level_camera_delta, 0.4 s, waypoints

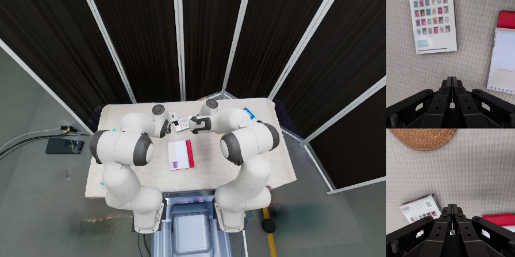R 59 1158 642, -16 98 12, -3 12 -99, 1. L -158 1158 623, 5 98 18, 28 16 -95, 1. Camera 1260, 1 88 47, 100 -1 0

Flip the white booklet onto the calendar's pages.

R493512579511480503499 L521513528509469493499
